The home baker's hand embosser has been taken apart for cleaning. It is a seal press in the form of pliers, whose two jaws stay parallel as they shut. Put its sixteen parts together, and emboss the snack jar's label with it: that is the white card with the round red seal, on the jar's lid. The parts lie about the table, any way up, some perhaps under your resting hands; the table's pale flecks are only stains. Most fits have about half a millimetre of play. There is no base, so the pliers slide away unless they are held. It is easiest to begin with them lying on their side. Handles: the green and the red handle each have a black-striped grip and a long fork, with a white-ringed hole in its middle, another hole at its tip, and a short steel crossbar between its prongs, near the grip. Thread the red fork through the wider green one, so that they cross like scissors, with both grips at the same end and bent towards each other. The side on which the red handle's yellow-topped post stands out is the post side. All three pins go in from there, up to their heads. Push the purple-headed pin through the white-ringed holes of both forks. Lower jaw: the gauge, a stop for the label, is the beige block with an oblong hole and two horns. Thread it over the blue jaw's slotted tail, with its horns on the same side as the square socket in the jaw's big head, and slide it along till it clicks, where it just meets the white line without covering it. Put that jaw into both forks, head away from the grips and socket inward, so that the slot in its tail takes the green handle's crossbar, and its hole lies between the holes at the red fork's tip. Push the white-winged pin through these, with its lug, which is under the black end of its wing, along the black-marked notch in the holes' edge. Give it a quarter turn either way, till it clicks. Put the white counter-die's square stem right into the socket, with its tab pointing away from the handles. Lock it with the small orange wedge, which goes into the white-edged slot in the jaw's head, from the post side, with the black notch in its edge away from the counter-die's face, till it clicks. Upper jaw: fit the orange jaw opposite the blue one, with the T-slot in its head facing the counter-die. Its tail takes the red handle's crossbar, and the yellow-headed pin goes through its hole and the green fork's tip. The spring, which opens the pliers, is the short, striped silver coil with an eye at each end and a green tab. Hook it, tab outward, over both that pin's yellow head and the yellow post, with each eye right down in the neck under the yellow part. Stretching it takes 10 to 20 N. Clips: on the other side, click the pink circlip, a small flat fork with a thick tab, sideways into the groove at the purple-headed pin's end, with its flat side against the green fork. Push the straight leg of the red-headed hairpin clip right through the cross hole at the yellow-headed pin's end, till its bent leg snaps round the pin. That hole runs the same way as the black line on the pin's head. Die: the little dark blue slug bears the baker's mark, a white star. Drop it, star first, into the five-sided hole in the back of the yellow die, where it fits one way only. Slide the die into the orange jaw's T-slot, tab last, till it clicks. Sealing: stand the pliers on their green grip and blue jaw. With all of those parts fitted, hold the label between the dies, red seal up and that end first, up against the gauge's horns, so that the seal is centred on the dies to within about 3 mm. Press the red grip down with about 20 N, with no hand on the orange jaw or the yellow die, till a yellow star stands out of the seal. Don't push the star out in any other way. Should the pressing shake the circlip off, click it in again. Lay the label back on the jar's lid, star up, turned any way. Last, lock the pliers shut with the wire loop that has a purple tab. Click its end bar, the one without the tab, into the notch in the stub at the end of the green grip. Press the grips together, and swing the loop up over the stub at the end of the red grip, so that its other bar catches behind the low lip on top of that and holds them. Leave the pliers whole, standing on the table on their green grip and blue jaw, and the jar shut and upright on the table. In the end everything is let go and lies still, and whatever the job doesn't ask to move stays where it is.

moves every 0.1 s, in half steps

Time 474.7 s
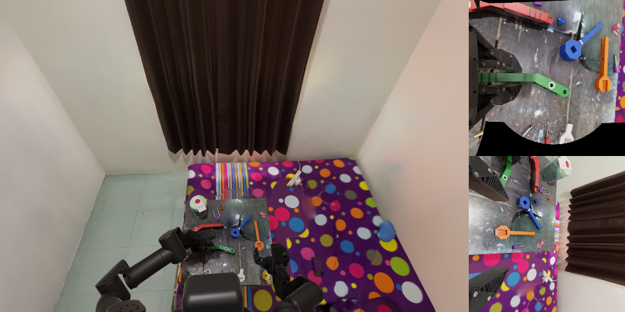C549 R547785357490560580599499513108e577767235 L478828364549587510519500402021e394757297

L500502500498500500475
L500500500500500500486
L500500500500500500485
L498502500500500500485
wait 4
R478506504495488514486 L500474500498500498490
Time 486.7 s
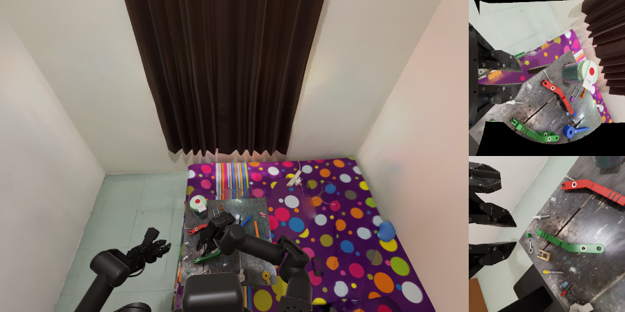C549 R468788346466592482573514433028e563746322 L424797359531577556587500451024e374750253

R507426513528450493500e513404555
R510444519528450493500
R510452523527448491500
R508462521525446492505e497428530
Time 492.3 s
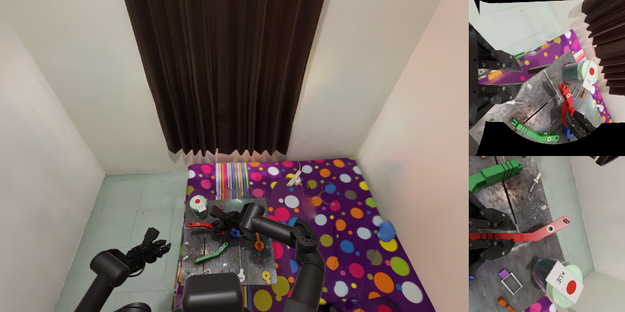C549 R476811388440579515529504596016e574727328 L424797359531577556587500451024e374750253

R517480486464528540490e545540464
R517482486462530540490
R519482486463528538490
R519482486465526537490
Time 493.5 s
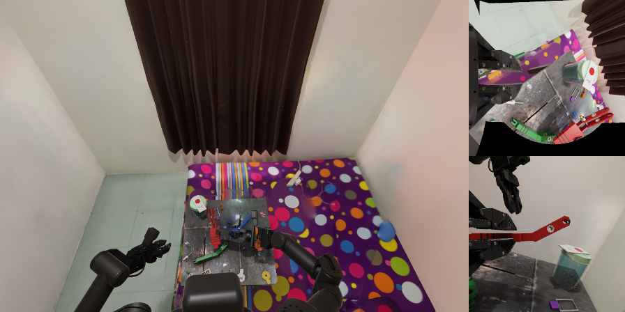C549 R485799376404519520524593529016e592745304 L424797359531577556587500451024e374750253

R518488482467524531490
R517488484471520529490
R515488487474518526490
R513492489478516522490
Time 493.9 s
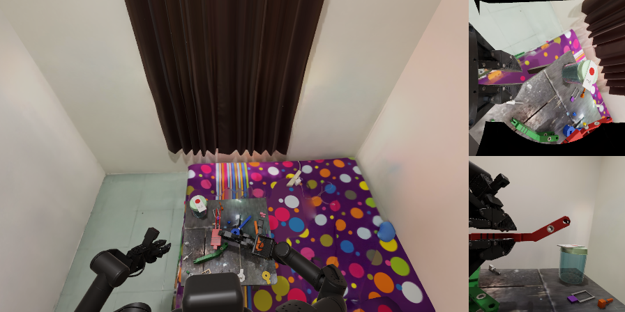C549 R487796373405504532507600506016e595749297 L424797359531577556587500451024e374750253

R509494491485512515490
R506496495491508511490
R504494502497504506490
R504496504
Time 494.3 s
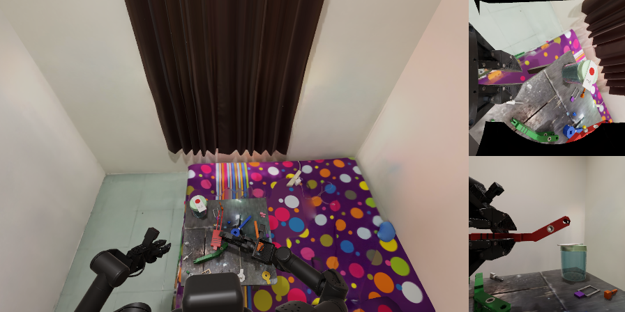C549 R488796372407500536500600500016e596750294 L424797359531577556587500451024e374751253

R502496504
R502498504
R502498504
R502496504
R502496504
R502498504
R503498506
R503498506
R502498504
R502496504
R502496504
R502496504 L524500502492498481500
R503498506 L546500502484496461500
R503498506 L553496505481492452500
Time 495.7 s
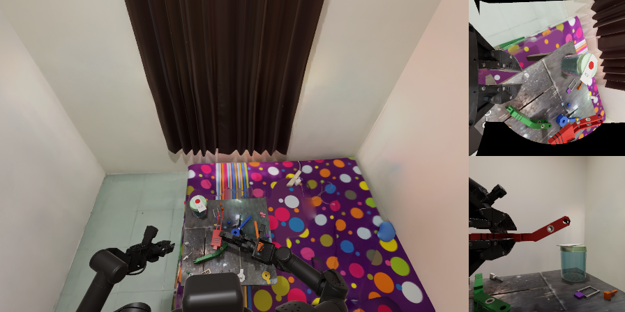C549 R488795372407500536500600500016e596750294 L429797358541575552587485452024e376753255

R502498504 L557496507479492450500e516518519
R502498504 L559496509479492448500e510512519
R502498504 L557502507477492448500
R500498504 L565500504475492444505
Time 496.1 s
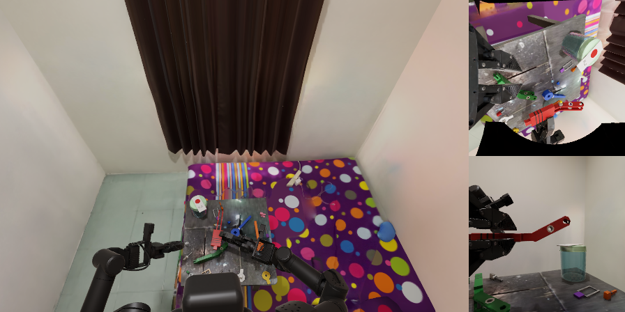C549 R488795372407500536500600500016e596750294 L444796359569559542573441464024e381759258

R500498504 L565498506477492442505
R502498504 L565498506477492442505e525522512
R502498504 L567500504475492444500e525520512
R502498504 L564504502475494446500
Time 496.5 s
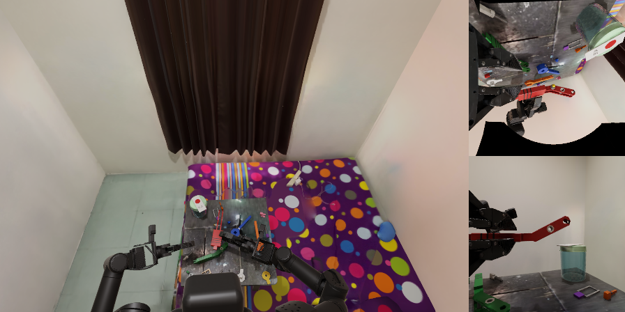C549 R488795372407500536500600500016e596750294 L457795359586533538543412480029e388764261

R502498504 L568502502477494444500
R500498504 L563500504477494448500
L557500503480494454500
L553500509487496467500
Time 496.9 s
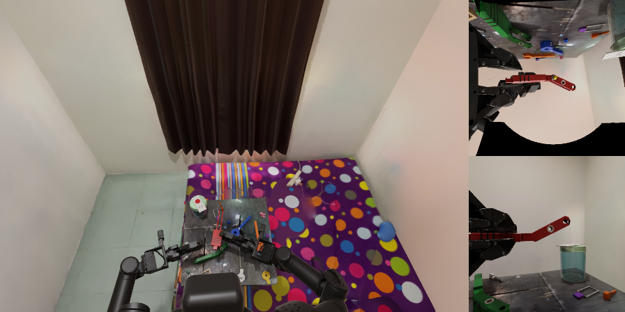C549 R488795372407500536500600500016e596750294 L468795360592509539512401495030e397770263

L553500513490498479500
L541496512495500486500
L527498508497500490500
L513498505
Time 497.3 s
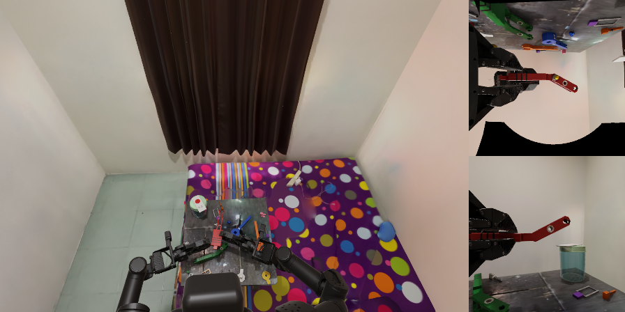C549 R488795372407500536500600500016e596750294 L476795361592500539501400500030e403773265

L506498503
L502498502
L502498502
L502498502
L504498500
L504498500
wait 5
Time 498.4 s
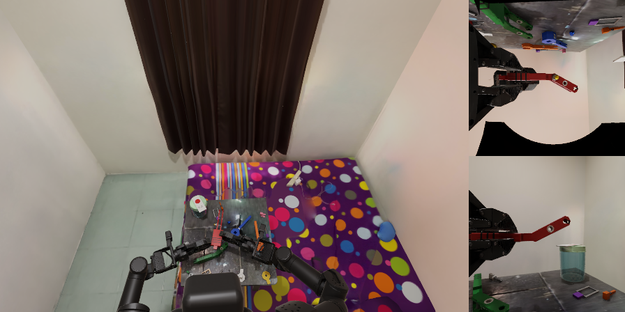C549 R488795372407500536500600500016e596750294 L477795362592500540500400500030e404773266

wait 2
L521502510502498498500
L544504518502498496500
L548500516
L536498515
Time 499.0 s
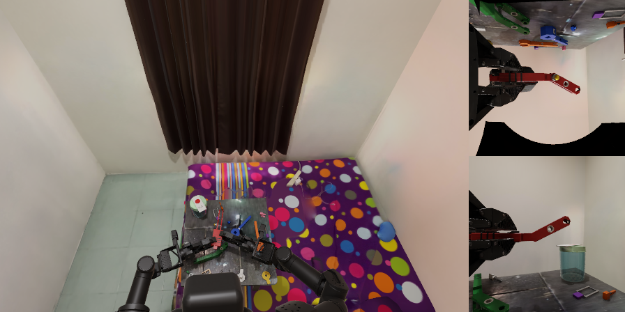C549 R488795372407500536500600500016e596750294 L484796365591498540498400499030e408775267

L521498512
L515500509
L507502505500500500471
L502500502500500500471e492496503
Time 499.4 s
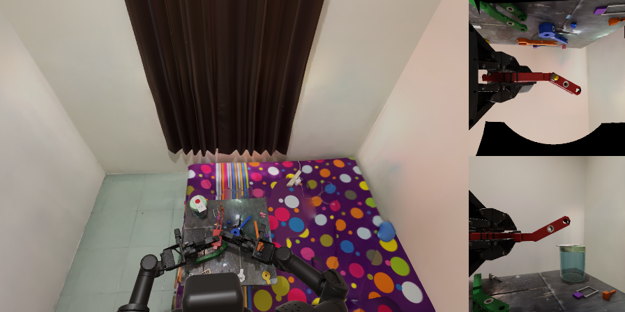C549 R488795372407500536500600500016e596750294 L487796366591498540498400499018e410775269

L500500502500500500481e490496501
L500498500500500500486
L498498500500500500486
L498498500502500500485
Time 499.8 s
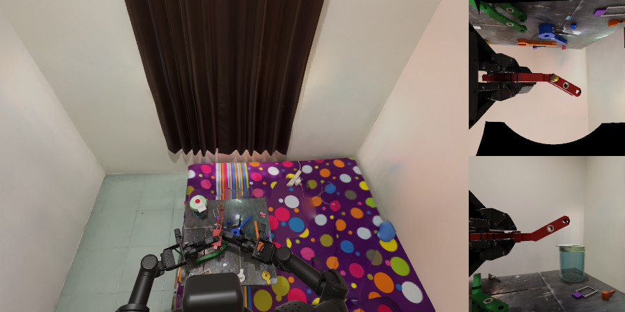C549 R488795372407500536500600500016e596750294 L487796366591498540498400499016e409775269

hold
hold
hold
hold
R500500498500500500514
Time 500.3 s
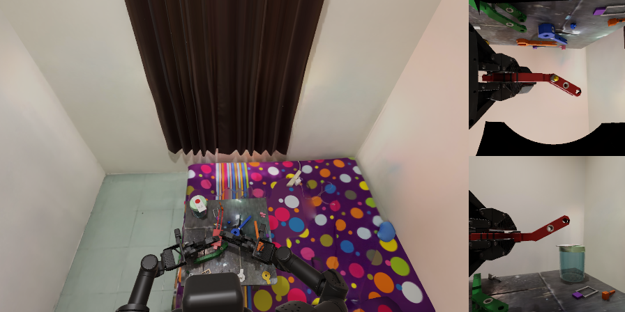C549 R488795372407500536500600500016e596750294 L487796366591498540498400499016e409775269

R502500498500500500509
R502500498500500500507
R502502500
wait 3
R523502492
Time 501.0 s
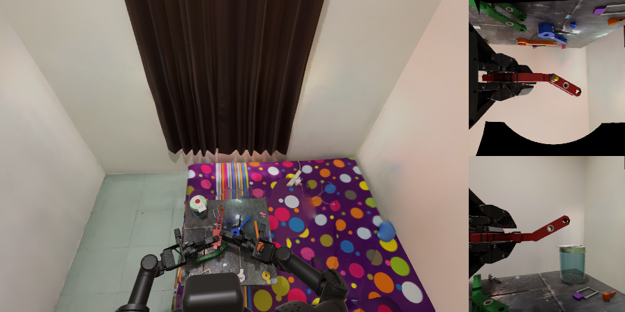C549 R489795372407499536499600500024e597750293 L487796366591498540498400499016e409775269

R546502482
R558504479
R556504477
R533502487 L490508503511512511490
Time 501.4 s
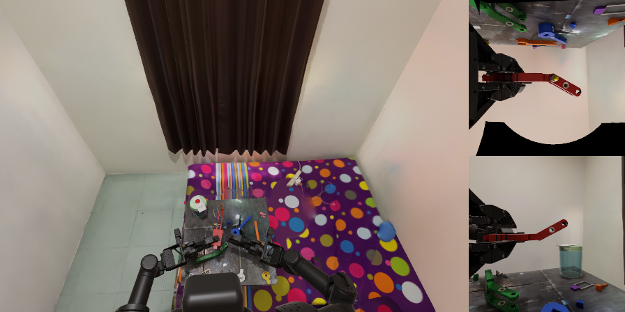C549 R499795368407500536500600500024e602746290 L487796366592498539499400497016e408774270

R510502495 L481516508524524520490
L473514517530526523490
L477516514530526523490
L475522514533530527490
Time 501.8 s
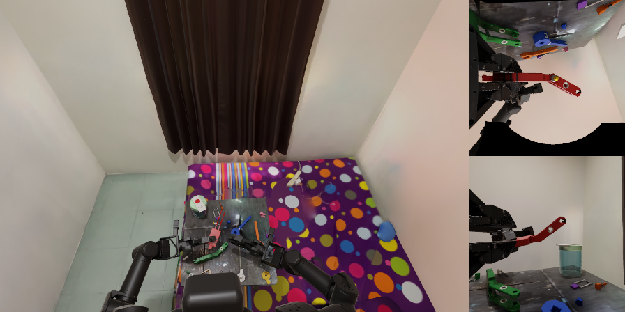C549 R500795368407500536500600500024e602745290 L481800368597508521513404475016e400768283

L473522515537532529490
L471520517537532531490
L471524515537534531490
L471524515537534529490
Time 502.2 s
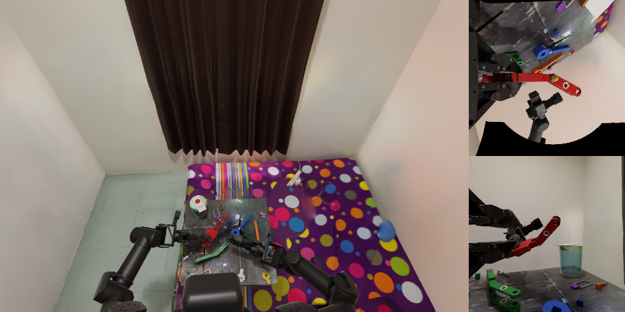C549 R499795368407500536500600500024e602745289 L475806370597526502522419445016e395759295

L469526515537532531490
L469526515537532531490
L469524515537534529490
L469524515537534529490
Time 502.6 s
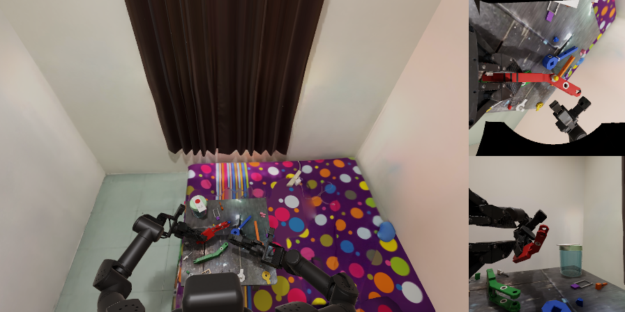C549 R499795368407500536500600500024e602745289 L468811373587547489521443420016e394752303

L467524515537534531490
L467524515537532531490
L469524515537532529490
L471522511535532527490
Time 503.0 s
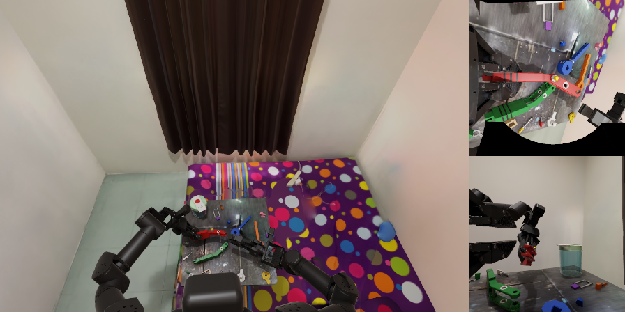C549 R499795368407500536500600500024e602745289 L461817376571569486510471405016e393748306

L471522511533532527490
L473520513530530525490
L477518512530526523490
L481522510526522520490
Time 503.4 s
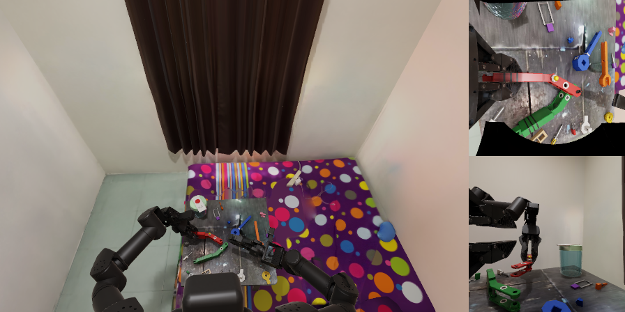C549 R499795368407500536500600500024e602745289 L456821379555583491493494400016e391746307

L482526506520520516490
L490536503511510509490
L494542503
L500530498
